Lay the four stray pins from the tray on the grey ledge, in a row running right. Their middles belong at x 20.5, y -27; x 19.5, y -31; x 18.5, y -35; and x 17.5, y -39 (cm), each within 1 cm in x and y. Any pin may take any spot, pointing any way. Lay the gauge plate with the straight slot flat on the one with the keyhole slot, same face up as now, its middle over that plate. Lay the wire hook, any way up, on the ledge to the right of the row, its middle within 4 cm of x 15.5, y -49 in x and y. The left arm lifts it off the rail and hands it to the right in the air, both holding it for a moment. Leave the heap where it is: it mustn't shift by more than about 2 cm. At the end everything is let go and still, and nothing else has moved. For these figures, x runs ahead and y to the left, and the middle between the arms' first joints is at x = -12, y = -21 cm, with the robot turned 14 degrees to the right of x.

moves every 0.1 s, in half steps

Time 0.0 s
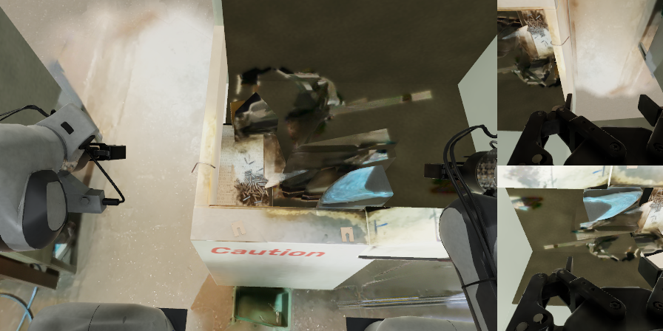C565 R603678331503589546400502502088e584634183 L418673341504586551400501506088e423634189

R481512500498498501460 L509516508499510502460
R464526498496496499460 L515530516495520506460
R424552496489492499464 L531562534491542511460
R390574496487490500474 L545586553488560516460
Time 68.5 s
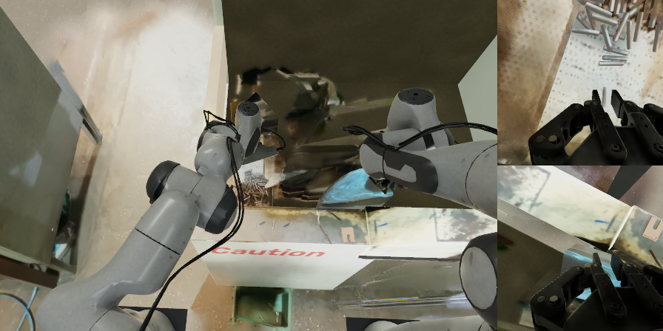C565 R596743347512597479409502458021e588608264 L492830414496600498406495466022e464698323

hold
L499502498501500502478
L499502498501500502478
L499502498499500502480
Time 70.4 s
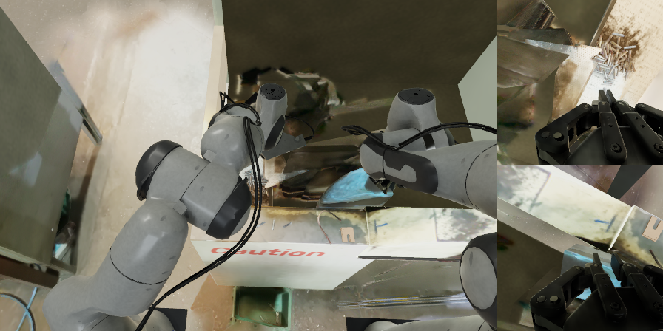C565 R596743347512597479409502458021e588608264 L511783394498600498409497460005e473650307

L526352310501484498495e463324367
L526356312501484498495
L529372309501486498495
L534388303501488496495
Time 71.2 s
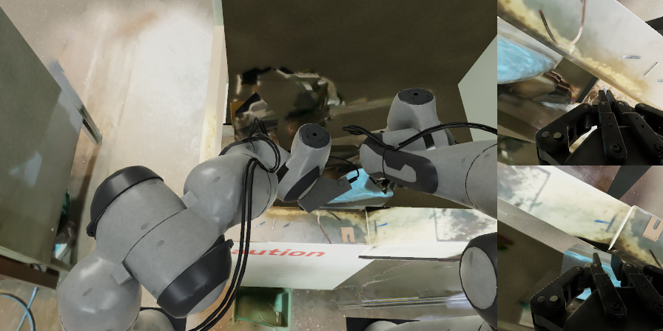C565 R596743347512597479409502458021e588608264 L533759343499600499413499451005e469622278

L522546366
L505564408
L487558452
L483550478
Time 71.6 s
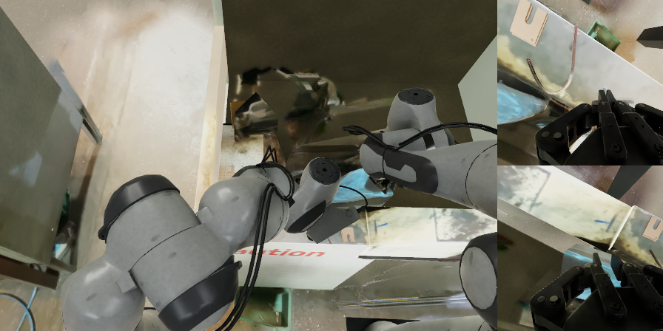C565 R596743347512597479409502458021e588608264 L537768330499600499413499451005e472623275

L484536488
L488524489
L490512488
L492504488
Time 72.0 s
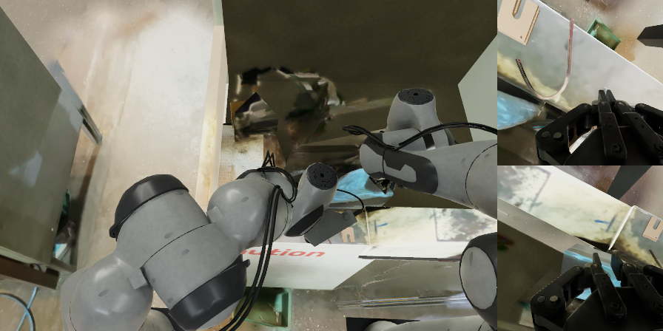C565 R596743347512597479409502458021e588608264 L536772330498600500413499451005e474625276

L493498490
L493496490
L493496490
L491496490
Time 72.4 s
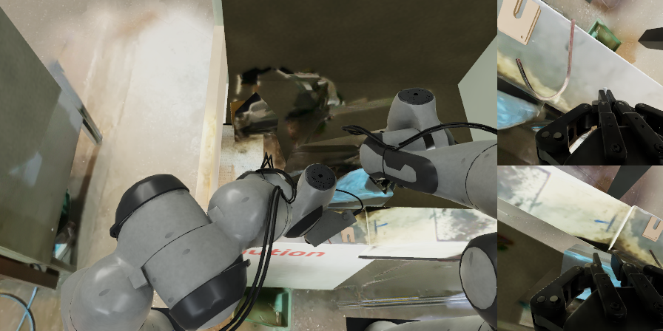C565 R596743347512597479409502458021e588608264 L536773329500600500414499449005e474625276

L491494492
L494490494
L497490497
L499492498
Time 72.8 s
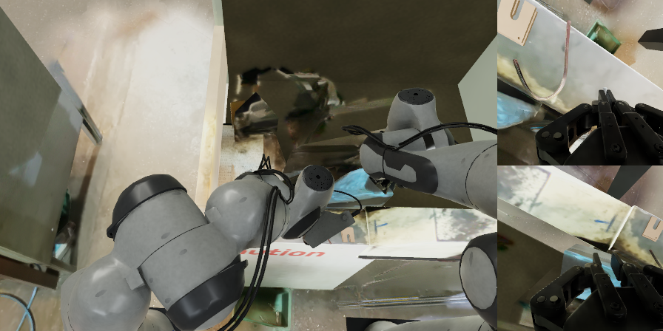C565 R596743347512597479409502458021e588608264 L535772328500600499414500449005e474625276

L499496498
hold
hold
hold
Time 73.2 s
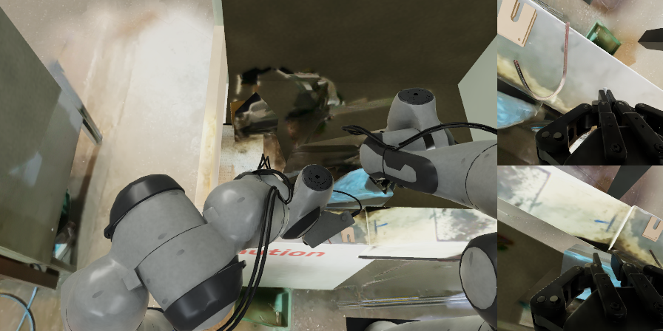C565 R596743347512597479409502458021e588608264 L535772328501600499413500450005e473624275

L501502502500500500517
L501502502500500500517
L501500502500500500516
L501500502501500502507
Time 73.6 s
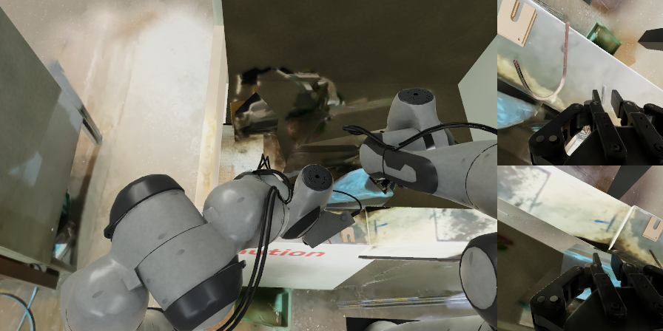C565 R596743347512597479409502458021e588608264 L535772328501600499413500450022e473624275

L501486502
L501472502
L499440502
L492410502
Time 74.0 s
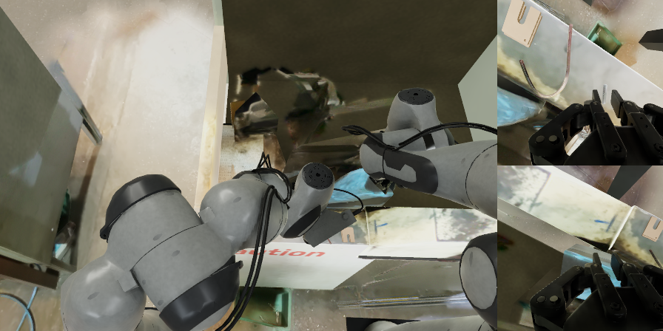C565 R596743347512597479409502458021e588608264 L536768328502600499413501450022e471623275

L481392508
L472384511
L465396509
L462414505
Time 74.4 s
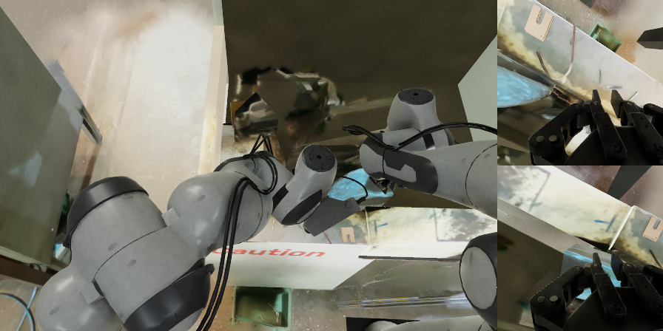C565 R596743347512597479409502458021e588608264 L534752331503600499413502451022e462616271

L465438502502496506500
L468458499502496506500
L477478499502496506500
L482490497502496506500
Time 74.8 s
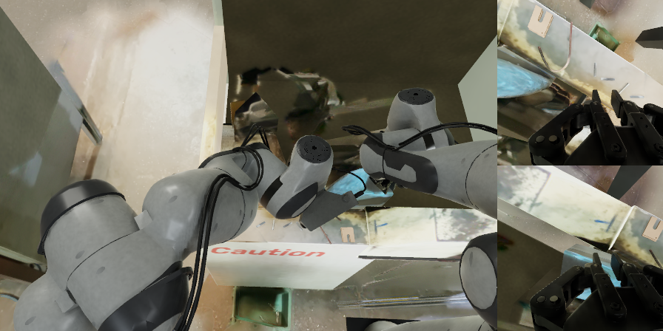C565 R596743347512597479409502458021e588608264 L532746331503600499413502451022e457614269

L485496498502496506500
L487498500502496508500
L487496500502496506500
L490496501502496506500
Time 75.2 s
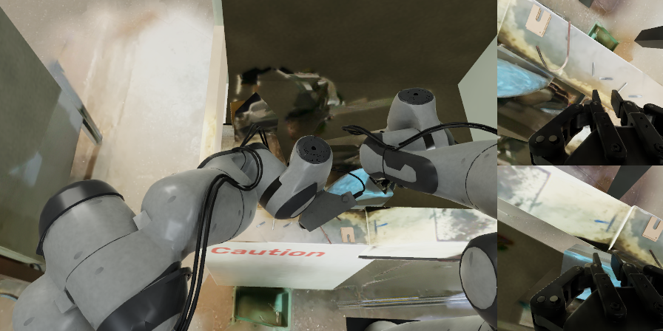C565 R596743347512597479409502458021e588608264 L531746331502600499413501451022e456613269

L492496500502496506500
L496496499
L498496499
hold
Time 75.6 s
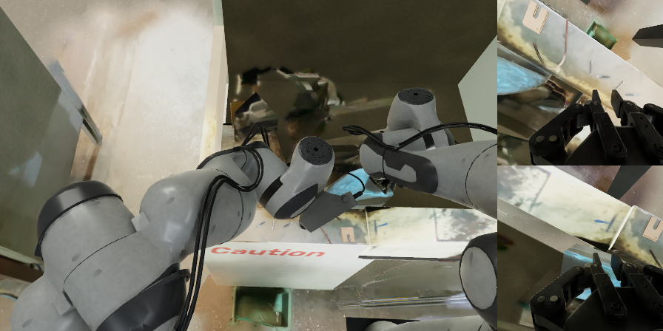C565 R596743347512597479409502458021e588608264 L530746331500600499414500450022e456613269

hold
hold
hold
hold
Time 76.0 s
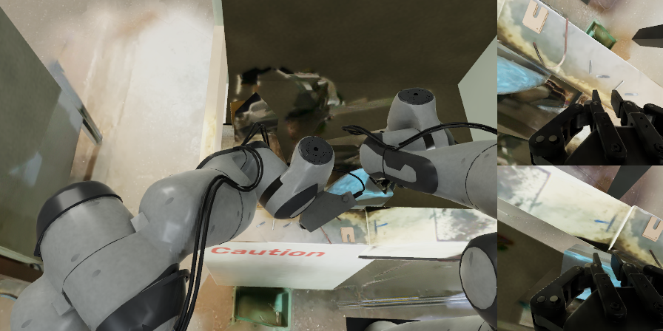C565 R596743347512597479409502458021e588608264 L530745331500600499414500449022e456613268

hold
hold
hold
hold
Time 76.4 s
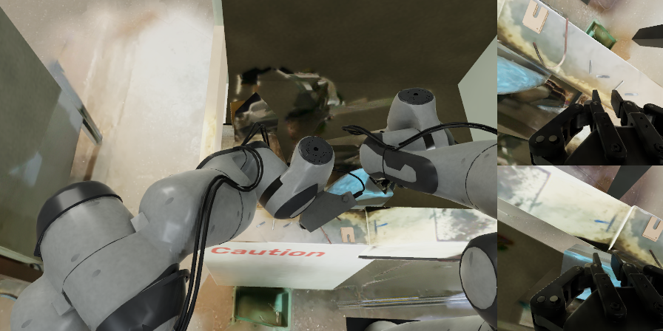C565 R596743347512597479409502458021e588608264 L530745331500600499414500449022e456613268

hold
hold
hold
hold
